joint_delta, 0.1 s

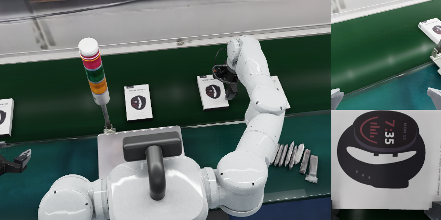R joints -19 -57 9 -34 1 -5 72, 550 -336 22, 5 13 -99, 100 1 5, 79. L joints 140 -61 -167 -129 -29 45 -70, 254 401 258, 74 -33 -59, -41 -91 -1, 79. Camera -307 17 1288, 53 -7 -85, -12 -99 0

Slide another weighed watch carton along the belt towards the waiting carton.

R505482495510494476504500
